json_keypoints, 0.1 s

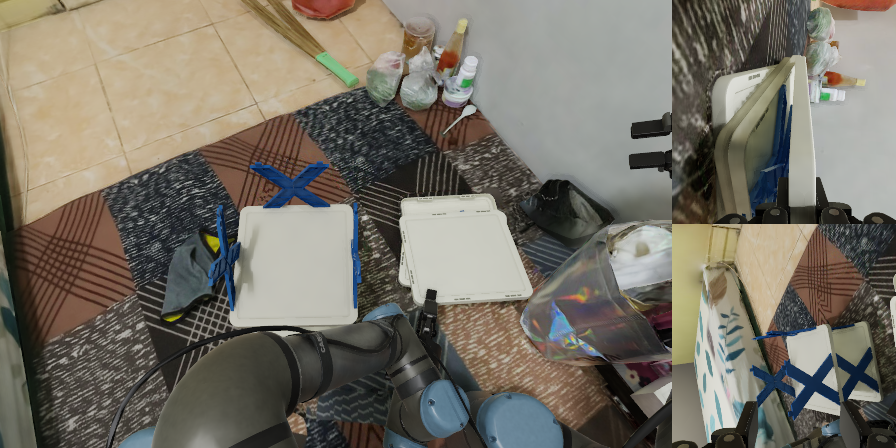R 322 -427 526, 31 81 -50, -18 -46 -87, 57. L 269 -234 88, 91 -36 -21, 22 1 97, 16. Camera 27 -3 943, 46 -4 -89, -9 -100 0
{"right": {"points": [284.6, -523.7, 586.2, 329.0, -408.7, 559.7, 315.0, -444.5, 493.0]}, "left": {"points": [159.4, -190.5, 112.8, 272.5, -233.7, 105.5, 264.6, -233.9, 70.6]}}

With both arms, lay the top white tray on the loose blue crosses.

{"right": {"points": [284.3, -523.8, 585.9, 328.8, -408.8, 559.7, 314.8, -444.7, 492.6]}, "left": {"points": [159.4, -189.2, 111.2, 271.0, -232.5, 97.1, 265.8, -232.5, 74.7]}}
